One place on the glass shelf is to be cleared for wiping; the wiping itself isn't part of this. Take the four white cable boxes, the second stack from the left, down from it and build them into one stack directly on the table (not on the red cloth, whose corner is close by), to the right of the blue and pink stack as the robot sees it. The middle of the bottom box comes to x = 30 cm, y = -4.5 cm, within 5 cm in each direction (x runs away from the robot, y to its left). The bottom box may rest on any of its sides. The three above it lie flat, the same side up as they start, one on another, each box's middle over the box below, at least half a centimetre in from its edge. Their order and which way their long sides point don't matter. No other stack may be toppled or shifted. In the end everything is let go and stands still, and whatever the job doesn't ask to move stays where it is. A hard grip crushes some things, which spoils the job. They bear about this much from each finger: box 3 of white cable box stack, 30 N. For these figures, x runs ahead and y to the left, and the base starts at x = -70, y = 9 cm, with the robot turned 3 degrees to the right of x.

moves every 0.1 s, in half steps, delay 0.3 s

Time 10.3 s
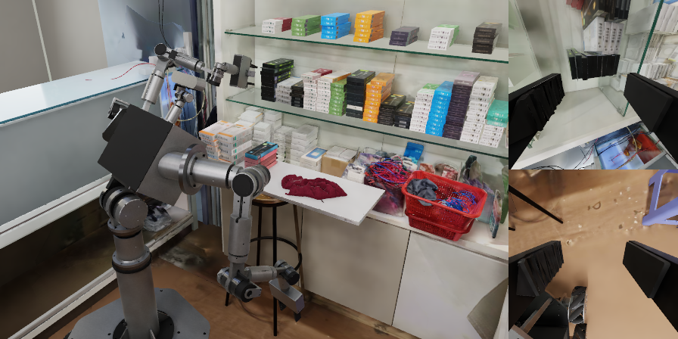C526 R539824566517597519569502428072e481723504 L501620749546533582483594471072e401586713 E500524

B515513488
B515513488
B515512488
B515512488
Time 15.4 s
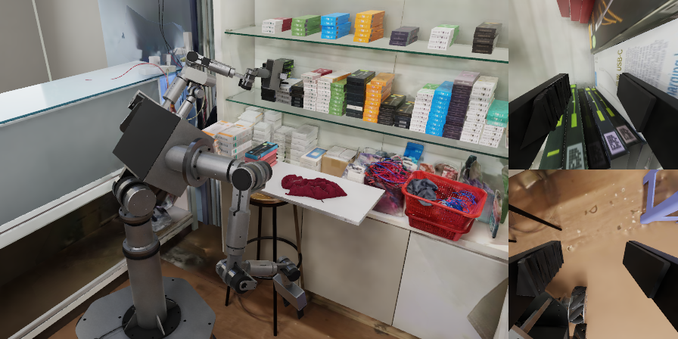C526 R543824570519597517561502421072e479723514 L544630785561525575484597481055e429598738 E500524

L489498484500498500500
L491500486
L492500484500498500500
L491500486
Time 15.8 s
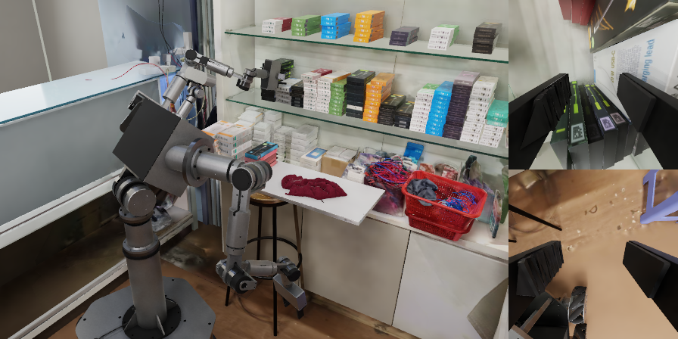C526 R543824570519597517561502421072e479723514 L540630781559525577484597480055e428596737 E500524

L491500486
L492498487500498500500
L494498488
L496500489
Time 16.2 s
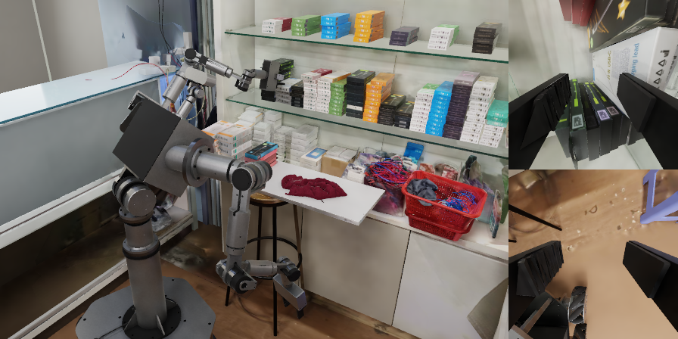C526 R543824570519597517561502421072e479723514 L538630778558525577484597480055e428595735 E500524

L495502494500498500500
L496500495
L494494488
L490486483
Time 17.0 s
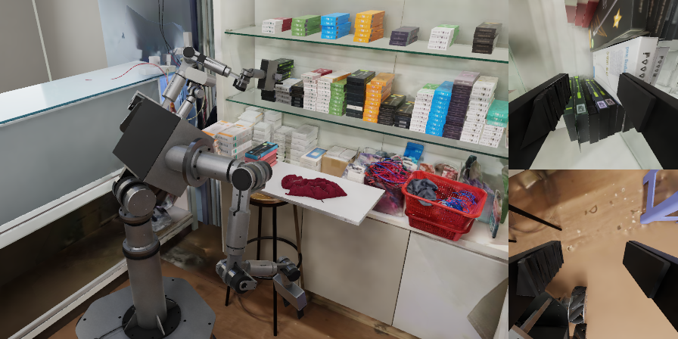C526 R543824570519597517561502421072e479723514 L535627773556525579485597480055e427593733 E500524

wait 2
L500514497505498496500
L498524496509496494500
L498528493509496494500
L499528492509498494500
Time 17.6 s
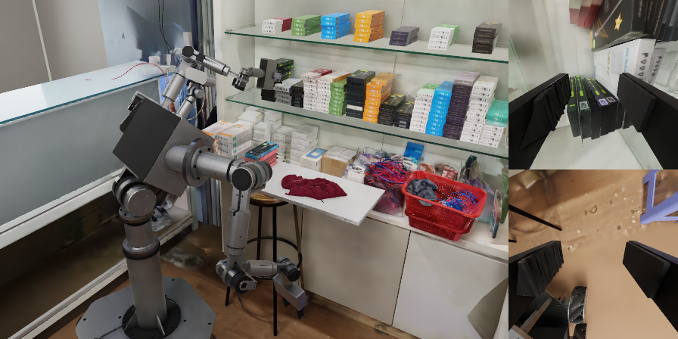C526 R543824570519597517561502421072e479723514 L534626771557524579486597481055e426592733 E500524

L501518496507500498500
L500518497507498498500
L496524495509496494500
L498530493509496494500
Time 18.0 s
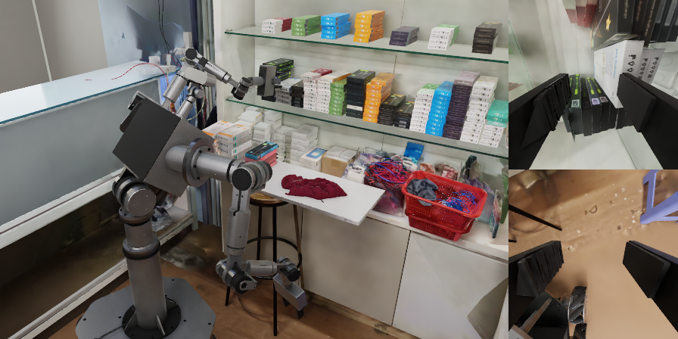C526 R543824570519597517561502421072e479723514 L534631770556517581490599486055e430594731 E500524

L499530492509496494500
L501518496505498496500
L502516501507500498500
L502520501509500494500
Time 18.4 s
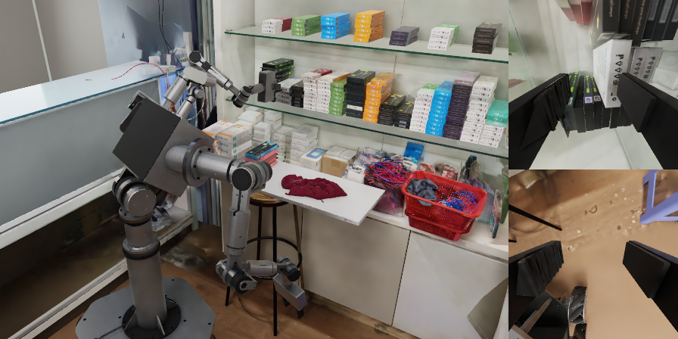C526 R543824571519597517561502421072e479723514 L533636769554508584496600493055e434597730 E500524

L502524501509500494500
L502516501507500498500
L505510506
L507508510
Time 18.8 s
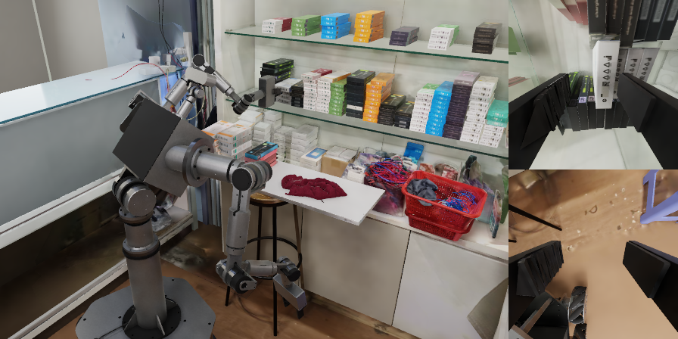C526 R543824571519597517561502421072e479723514 L533639769553501584500600499055e438601729 E500524

L504504511
L504502511
L507502510
L506502509
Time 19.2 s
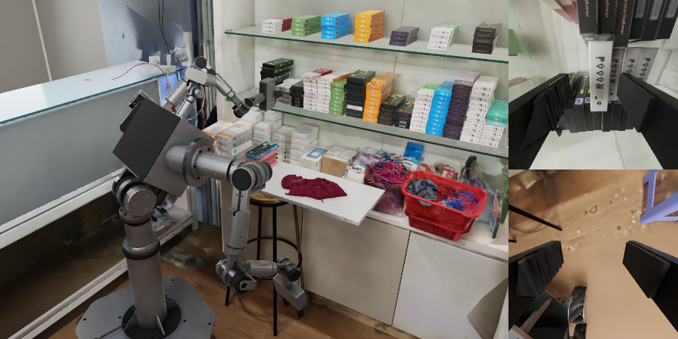C526 R543824571519597517561502421072e479723514 L534641770554499584500600501055e439603729 E500524

L504502508
L504500508
L504500508
L505502506
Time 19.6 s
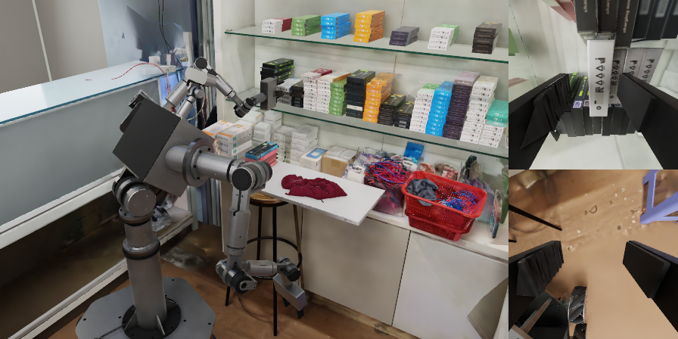C526 R543824571519597517561502421072e479723514 L536642772554499584501600501055e440604729 E500524

L505502506
L504500505
L502500504
L502500504
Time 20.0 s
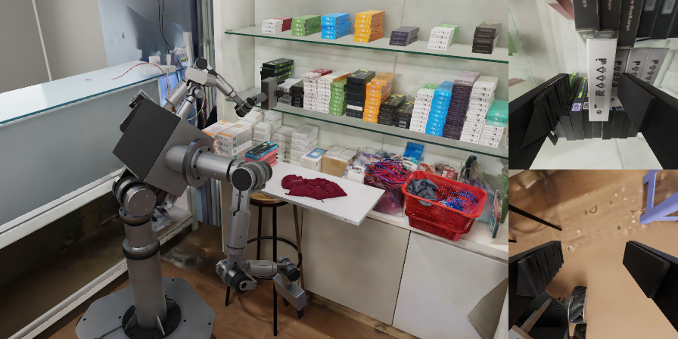C526 R543824571519597517561502421072e479723514 L537642773554499584501600501055e440604730 E500524

L502500504
L502502504
L504502505
L504500505
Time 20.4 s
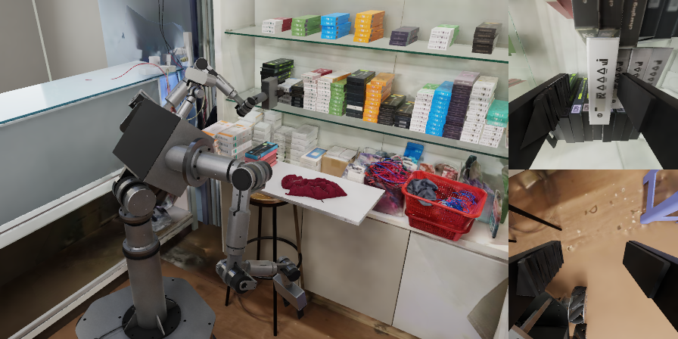C526 R543824571519597517561502421072e479723514 L537641774554499584501600501055e440604730 E500524

L502500504
L502502504
hold
L502500501500500500495
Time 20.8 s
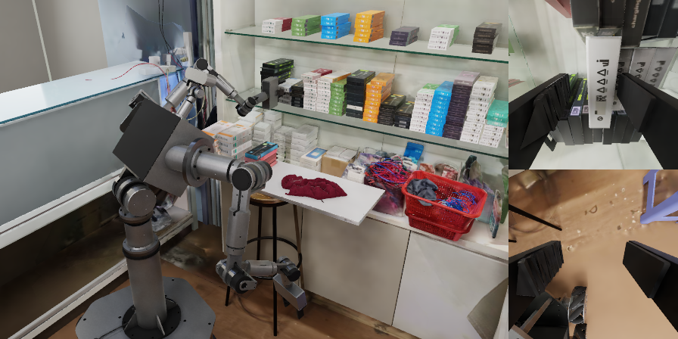C526 R543824571519597517561502421072e479723514 L538641775554499584501600501055e440605730 E500524

L502500504500500500495
L502502504500500500493
L500500503500500500495
L500500500500500500493
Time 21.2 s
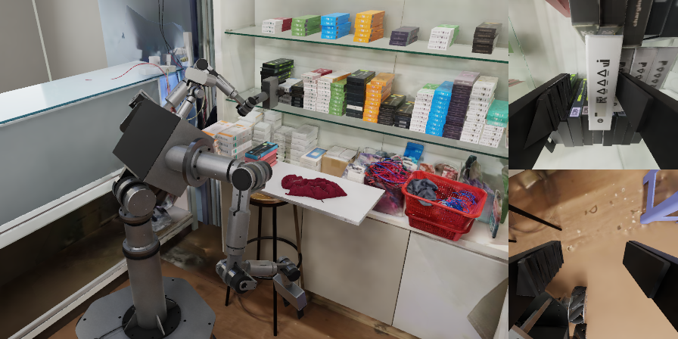C526 R543824571519597517561502421072e479723514 L538641776554499584501600501052e440605730 E500524

L500500500500500500495
L500502500500500500493
L500502500500500500495
L500500500500500500493
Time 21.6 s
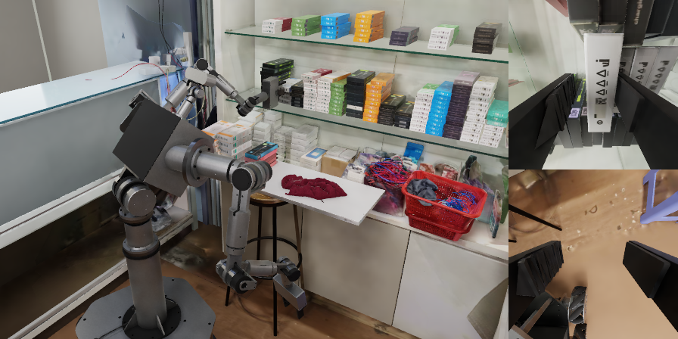C526 R543824571519597517561502421072e479723514 L538642776554499584501600501043e440605730 E500524

L500500500500500500495
L502500501500500500493
L500502500500500500495
L500500500500500500493
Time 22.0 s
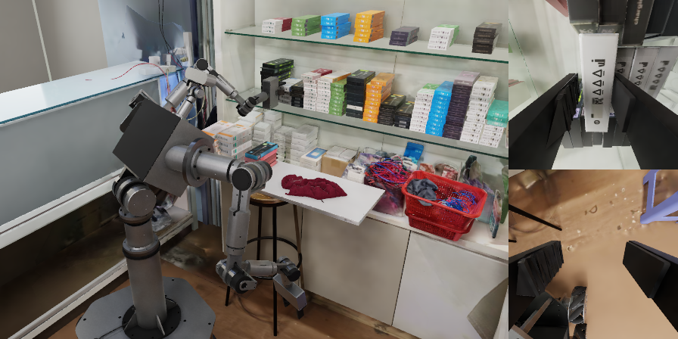C526 R543824571519597517561502421072e479723514 L538642776554499584501600501034e440605730 E500524

L500500500499500502495
L500500500500500500493
L500500500500500500495
L500502500499500502493
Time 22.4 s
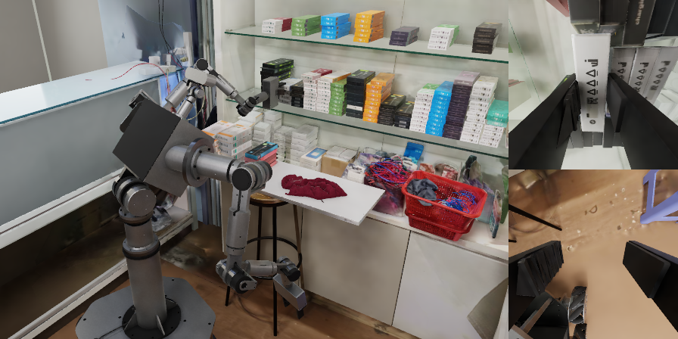C526 R543824571519597517561502421072e479723514 L539642776554499584501600501025e440605730 E500524

L501500498500500500495
L500500500500500500493
L500502500500500500495
L500500500500500500495
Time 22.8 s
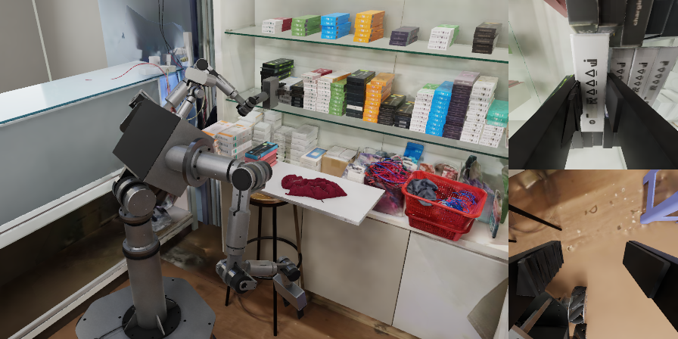C526 R543824571519597517561502421072e479723514 L539642776554499584500600501022e440605730 E500524

L497500490500504500506
L495498476500506500500
L491498476
L487500478
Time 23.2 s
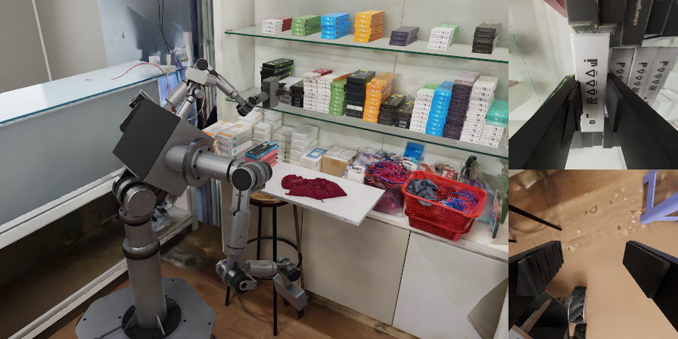C526 R543824571519597517561502421072e479723514 L539642776554499584500600501022e440605730 E500524

L485500476
L485500476
L487500478
L487500478
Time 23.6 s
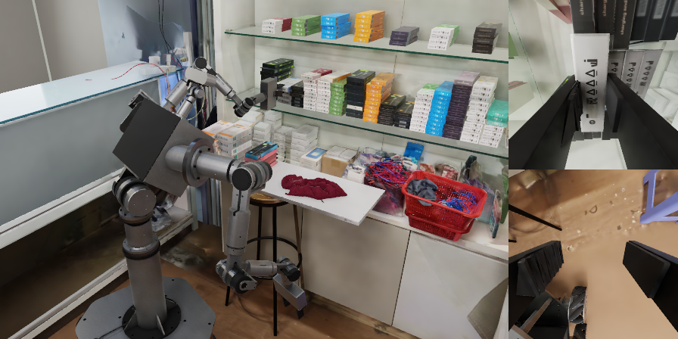C526 R543824571519597517561502421072e479723514 L536642771556499583499600501022e439603730 E500524

L485500476
L487502480
L487502480
L486500479
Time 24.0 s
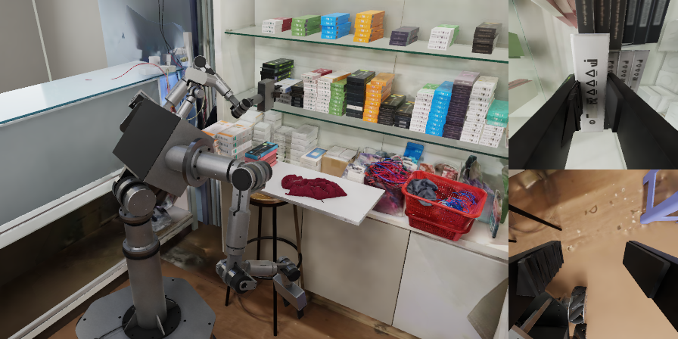C526 R543824571519597517561502421072e479723514 L533642766556499583499600501022e438602729 E500524

L487498478
L485500476
L485500476
L487500478e500504503
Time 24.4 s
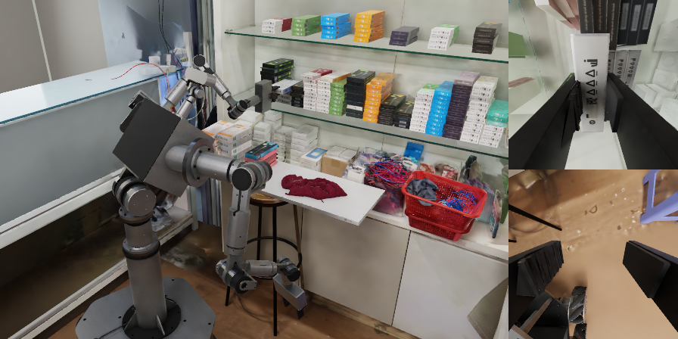C526 R543824571519597517561502421072e479723514 L530642762556499583499600501022e438600727 E500524

L485500476e501504506
L488502479
L489502482
L487500478
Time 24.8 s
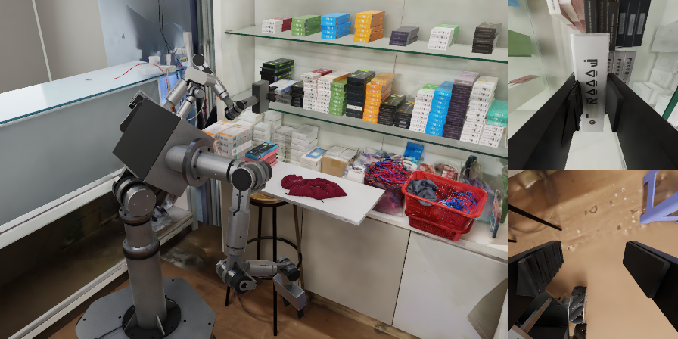C526 R543824570519597517561502421072e479723514 L526641757556499583500600501022e438599726 E500524

L485500476
L485502476
L485500476e503506502
L485500476e504508505
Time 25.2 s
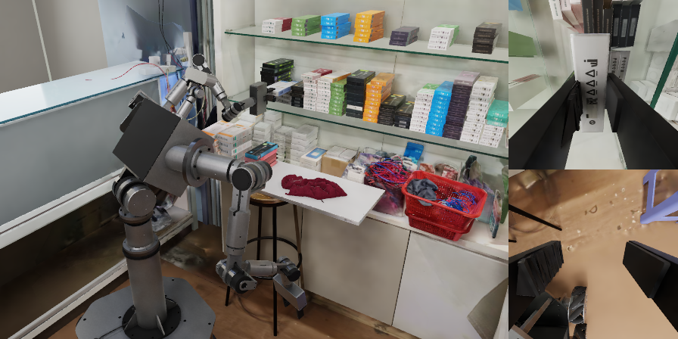C526 R543824570519597517561502421072e479723514 L523642752556499583499600501022e438599725 E500524

L488502476
L489502482
L487500480
L487500478
